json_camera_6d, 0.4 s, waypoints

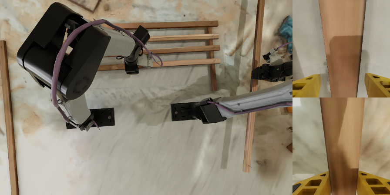R 553 -104 617, -7 6 100, 99 13 6, 27. L -71 -168 647, -4 4 100, 7 100 -3, 51. Camera 674, 3 -4 -100
{"right": {"position": [0.553, -0.104, 0.617], "rotation": [0.130, -0.989, 0.071, 0.989, 0.134, 0.061], "gripper": 0.027}, "left": {"position": [-0.071, -0.168, 0.647], "rotation": [0.996, -0.071, 0.046, 0.073, 0.997, -0.033], "gripper": 0.051}}

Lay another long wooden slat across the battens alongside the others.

{"right": {"position": [0.524, -0.126, 0.564], "rotation": [0.022, -0.999, 0.045, 0.999, 0.024, 0.037], "gripper": 0.000}, "left": {"position": [-0.070, -0.167, 0.647], "rotation": [0.997, -0.062, 0.048, 0.064, 0.997, -0.038], "gripper": 0.053}}
